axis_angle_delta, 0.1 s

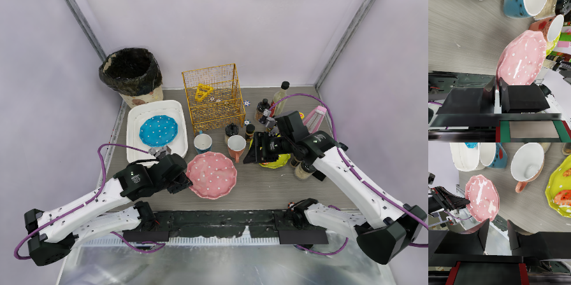R 185 -104 207, 29 64 -71, 27 -77 -58, 43. L 119 131 152, 46 -27 -85, 34 -83 45, 6. Camera -119 17 849, 51 2 -86, -1 -100 -3

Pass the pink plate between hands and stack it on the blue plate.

right position: -0.1 -4.4 -1.8; rotation: -0.86 -0.15 -0.48 12.6; gripper: 4.4
left position: 2.0 0.7 3.6; rotation: -0.43 -0.23 0.88 6.6; gripper: 0.0
